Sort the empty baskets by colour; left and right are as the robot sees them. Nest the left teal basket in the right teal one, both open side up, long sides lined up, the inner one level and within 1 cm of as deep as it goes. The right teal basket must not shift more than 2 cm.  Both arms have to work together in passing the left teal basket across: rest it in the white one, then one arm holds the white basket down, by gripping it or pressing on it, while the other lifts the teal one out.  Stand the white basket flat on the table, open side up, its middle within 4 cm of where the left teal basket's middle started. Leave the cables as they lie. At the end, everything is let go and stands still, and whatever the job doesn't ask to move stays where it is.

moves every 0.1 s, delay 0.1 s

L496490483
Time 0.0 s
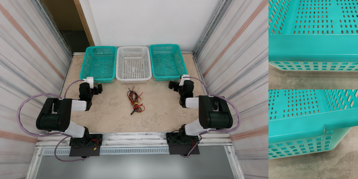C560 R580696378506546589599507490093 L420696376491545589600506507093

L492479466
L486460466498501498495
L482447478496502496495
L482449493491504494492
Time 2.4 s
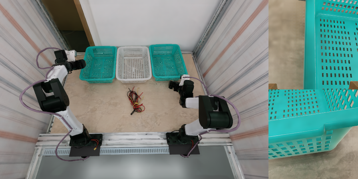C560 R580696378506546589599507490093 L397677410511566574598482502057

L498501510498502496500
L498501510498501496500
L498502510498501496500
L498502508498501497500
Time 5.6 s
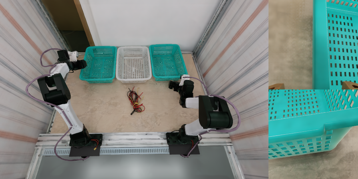C560 R580696378506546589599507490093 L397687417515570570597476502045

L503511510503499502500
L502510509503499502500
L501506508504499503500
L502504507503499503500
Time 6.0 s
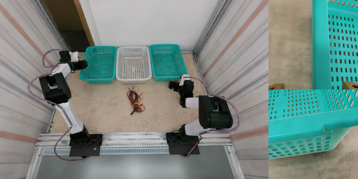C560 R580696378506546589599507490093 L397690418516569571597476502045

L502504505502499503500
L502505504502499502487
L502505504502499502487
L501505504502499503493
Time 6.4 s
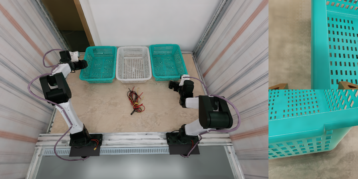C560 R580696378506546589599507490093 L397690419516568572597476502036

L501505503
L501506503
L502506502
L502506503501499502468
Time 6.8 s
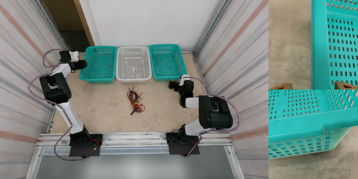C560 R580696378506546589599507490093 L397689419516568572597476502032

L502506502501499502468
L501506502501499503487
L500506502501499502488
L500506502501499502488
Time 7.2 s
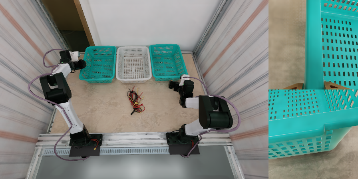C560 R580696378506546589599507490093 L398689420516568572597476502014

L501502502
L501498502
L500498502
L500499502
L501499502
L501499502
L501499502
hold
L500499502
L500499502
L500499501
L501499501
L501499502
L501499501
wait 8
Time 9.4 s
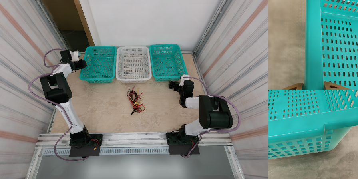C560 R580696378506546589599507490093 L398689420515567572597477502014

L498482501
L497465502
L498445502
L499426502
L504410501504501500490
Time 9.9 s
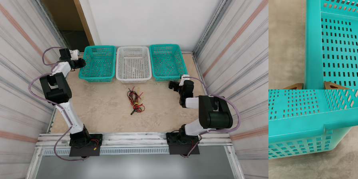C560 R580696378506546589599507490093 L397685420512570571598478504014

L507425499504502499490
L512423495504503498490
L515417491503503498490
L513426492504503498490
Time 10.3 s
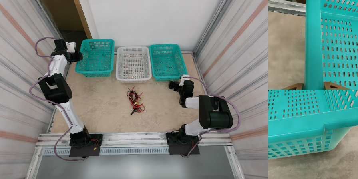C560 R580696378506546589599507490093 L397670422511570571598480505014

L514419493506503498490
L512447490503502497490
L510462490501502496490
L508479493501502496490
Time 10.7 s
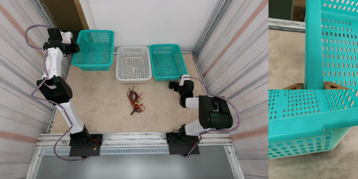C560 R580696378506546589599507490093 L399651422510567574598481503014

L507485493500501496490
L505482496502501496490
L505480498503501497490
L505479499504502497490
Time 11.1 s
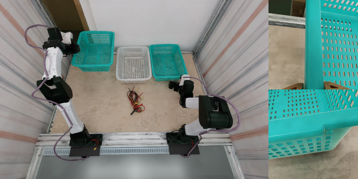C560 R580696378506546589599507490093 L399652420511569571598481504014

L505478500504502497490
L505478500505502497490
L505478500505502497490
L505478501505502497490
